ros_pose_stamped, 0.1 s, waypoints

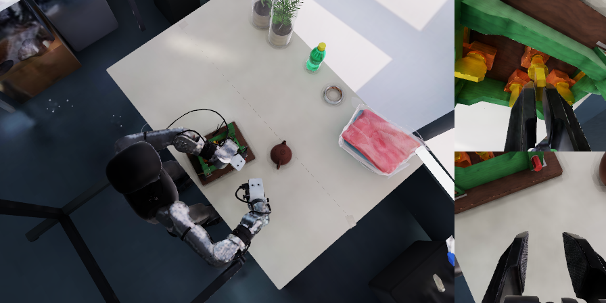R 277 -205 101, 32 56 -76, 86 -50 -1, 33. L 265 -21 73, -6 21 -98, -96 -27 0, 7. Camera 107 -282 1257, 15 21 -97, 79 -61 -1
right_pose: {position: {x: 0.2768, y: -0.2046, z: 0.1007}, orientation: {x: -0.816, y: -0.466, z: -0.295, w: 0.174}}
right_gripper: {position: 0.0330}
left_pose: {position: {x: 0.2655, y: -0.0208, z: 0.0729}, orientation: {x: -0.791, y: 0.602, z: 0.089, w: 0.066}}
left_gripper: {position: 0.0070}

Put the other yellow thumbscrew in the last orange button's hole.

right_pose: {position: {x: 0.2772, y: -0.2052, z: 0.1004}, orientation: {x: -0.817, y: -0.465, z: -0.295, w: 0.171}}
right_gripper: {position: 0.0328}
left_pose: {position: {x: 0.2697, y: -0.0214, z: 0.0730}, orientation: {x: -0.787, y: 0.606, z: 0.092, w: 0.071}}
left_gripper: {position: 0.0000}
